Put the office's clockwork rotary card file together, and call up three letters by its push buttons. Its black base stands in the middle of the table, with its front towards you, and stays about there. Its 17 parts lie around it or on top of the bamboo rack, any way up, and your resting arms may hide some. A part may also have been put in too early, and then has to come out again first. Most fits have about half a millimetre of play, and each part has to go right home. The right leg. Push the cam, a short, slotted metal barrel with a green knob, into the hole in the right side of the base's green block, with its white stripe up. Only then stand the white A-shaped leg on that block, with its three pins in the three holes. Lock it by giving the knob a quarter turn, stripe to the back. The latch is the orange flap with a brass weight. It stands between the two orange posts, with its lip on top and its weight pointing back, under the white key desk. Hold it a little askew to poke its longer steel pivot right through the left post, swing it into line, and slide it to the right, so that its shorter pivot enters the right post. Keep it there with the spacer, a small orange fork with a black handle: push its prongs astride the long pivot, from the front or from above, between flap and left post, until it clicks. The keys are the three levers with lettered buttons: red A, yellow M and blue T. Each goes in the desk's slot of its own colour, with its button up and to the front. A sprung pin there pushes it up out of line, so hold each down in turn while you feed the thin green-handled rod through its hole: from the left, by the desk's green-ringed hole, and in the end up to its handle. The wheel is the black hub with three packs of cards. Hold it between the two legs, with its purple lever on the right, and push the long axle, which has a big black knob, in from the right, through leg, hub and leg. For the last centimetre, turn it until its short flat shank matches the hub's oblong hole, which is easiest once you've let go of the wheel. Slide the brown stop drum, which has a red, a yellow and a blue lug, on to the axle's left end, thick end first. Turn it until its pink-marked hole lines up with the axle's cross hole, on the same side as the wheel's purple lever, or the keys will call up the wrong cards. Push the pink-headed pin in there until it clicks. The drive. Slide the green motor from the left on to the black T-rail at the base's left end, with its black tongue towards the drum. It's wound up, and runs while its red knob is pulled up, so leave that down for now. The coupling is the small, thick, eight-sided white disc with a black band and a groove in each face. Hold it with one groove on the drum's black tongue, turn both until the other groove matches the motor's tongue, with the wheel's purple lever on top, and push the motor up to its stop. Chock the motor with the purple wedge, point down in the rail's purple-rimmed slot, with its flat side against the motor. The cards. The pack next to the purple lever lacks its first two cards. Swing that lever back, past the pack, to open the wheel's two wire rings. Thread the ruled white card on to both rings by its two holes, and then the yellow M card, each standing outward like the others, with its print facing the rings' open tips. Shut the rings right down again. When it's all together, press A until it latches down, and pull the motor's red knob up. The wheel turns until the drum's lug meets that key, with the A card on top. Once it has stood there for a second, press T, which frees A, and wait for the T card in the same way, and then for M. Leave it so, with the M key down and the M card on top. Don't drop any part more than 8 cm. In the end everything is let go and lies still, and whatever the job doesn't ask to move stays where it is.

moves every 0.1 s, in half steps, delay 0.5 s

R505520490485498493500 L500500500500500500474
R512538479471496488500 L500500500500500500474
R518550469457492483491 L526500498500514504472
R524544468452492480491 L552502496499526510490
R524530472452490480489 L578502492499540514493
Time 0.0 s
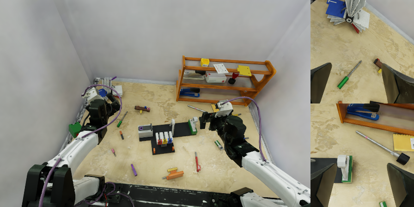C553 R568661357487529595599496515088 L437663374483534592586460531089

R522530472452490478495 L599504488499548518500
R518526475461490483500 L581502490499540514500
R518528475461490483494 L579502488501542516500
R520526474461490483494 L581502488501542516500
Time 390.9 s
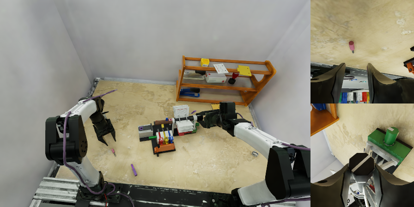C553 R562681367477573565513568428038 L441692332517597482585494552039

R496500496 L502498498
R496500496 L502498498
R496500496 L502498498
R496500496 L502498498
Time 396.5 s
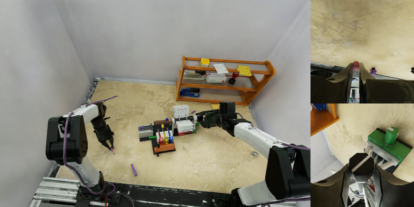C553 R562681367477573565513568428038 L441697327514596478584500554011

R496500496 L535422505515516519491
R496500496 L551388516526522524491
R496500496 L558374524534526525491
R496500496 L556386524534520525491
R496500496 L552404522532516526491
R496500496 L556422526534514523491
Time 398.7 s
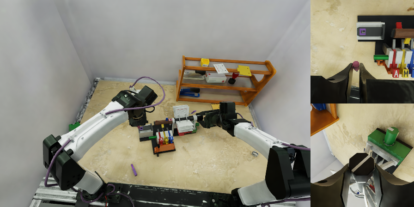C553 R562681367477573564513568428038 L481658343494587548599500514011

R496500496 L583492558548506498491
R496500496 L587494560550506500491
R496500496 L574496554544506501491
R496500496 L584496552548508500491
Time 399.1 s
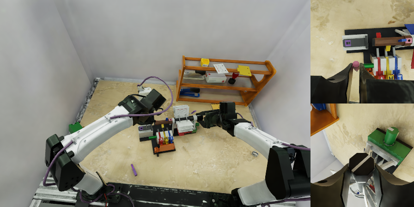C553 R562681367477573564513568428038 L489656348497578563599496510010

R496500496 L586490554552508500491
R496500496 L574488548546506498491
R496500496 L580490546546506498491
R496500496 L576490544546506498491
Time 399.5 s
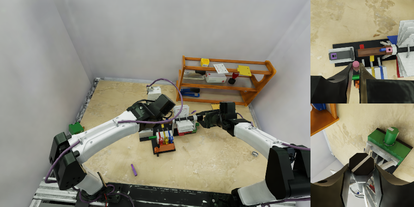C553 R562681367477573564513568428038 L502654353502563577600494502011

R496500496 L565492537540504497491
R496500496 L554510526530504500491
R496500496 L540516519522502498491
R496500496 L529520514516500499491
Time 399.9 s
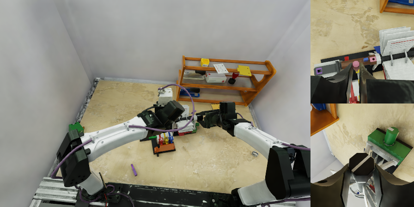C553 R562681367477573564513568428038 L510654357506551586600496496010

R496500496 L523526508512498499491
R496500496 L519528507510498499491
R496500496 L514526505510498497491
R496500496 L512526505508498497491
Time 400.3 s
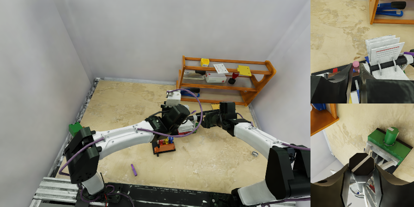C553 R562681367477573564513568428038 L518654361510538592600497491010

R496500496 L512526505508498497491
R496500496 L512526505508498497491
R496500496 L510530503506498500491
R496500496 L508532501
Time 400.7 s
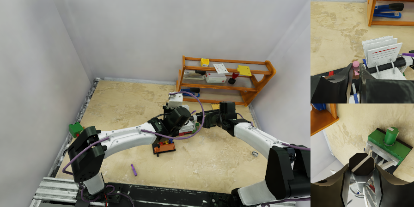C553 R562681367477573564513568428038 L520656361510536593599498490010

R496500496 L508524501
R496500496 L508520501506498500491
R496500496 L510516501506498500491
R496500496 L510514503506498500491
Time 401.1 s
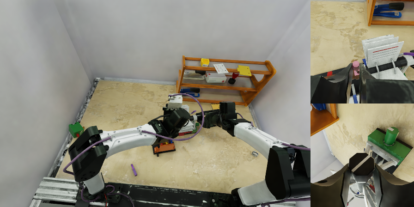C553 R562681367477573564513568428038 L520659361510535593599498490010

R496500496 L510514503506498500491
R496500496 L510514503506498500491
R496500496 L508514501
R496500496 L506506502
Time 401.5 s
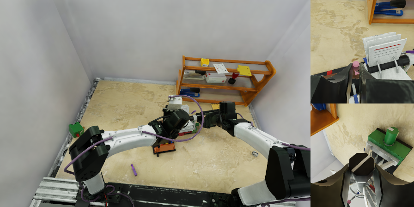C553 R562681367477573564513568428038 L520660361510536593599498490010

R496500496 L504494504
R496500496 L504490504
R496500496 L502492504
R496500496
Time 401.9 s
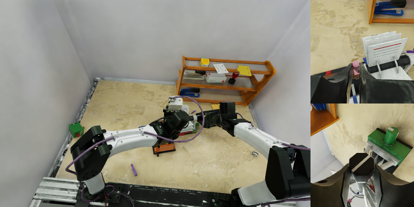C553 R562681367477573564513568428038 L520662361509535593600499490010

R496500496
R496500496
R496500496
R496500496 L500500500
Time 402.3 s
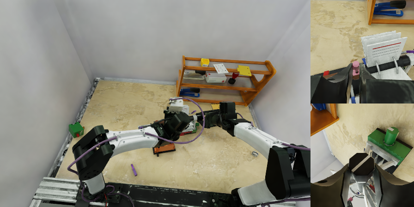C553 R562681367477573564513568428038 L521662361509533594600499491010

R496500496 L502502500502500500491
R496500496 L500504498504500500491
R496500496 L500508498
R496500496 L498514494
R496500496 L497518492
R496500496 L500514494
R496500496 L500510496
R496500496 L500506498
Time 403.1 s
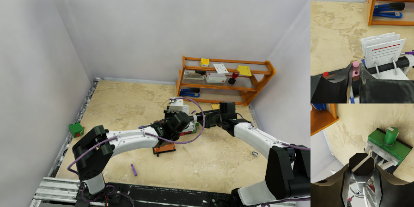C553 R562681367477573564513568428038 L521662361509532594600498491010

R496500496 L500506498
R496500496 L500506498
R496500496 L500506498
R496500496 L500506498
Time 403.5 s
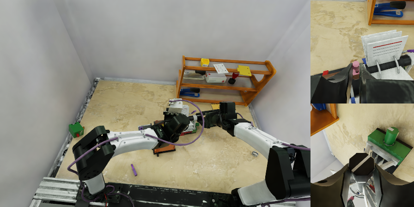C553 R562681367477573564513568428038 L521664361509531595600498491010

R496500496 L500504498
R496500496
R496500496
R496500496
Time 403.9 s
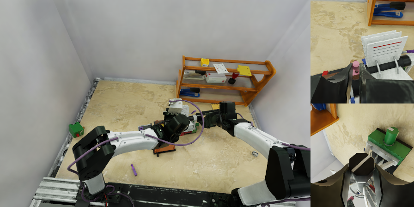C553 R562681367477573564513568428038 L521664361509531595600498491010

R496500496
R496500496
R496500496 L500504502
R496500496 L500508502
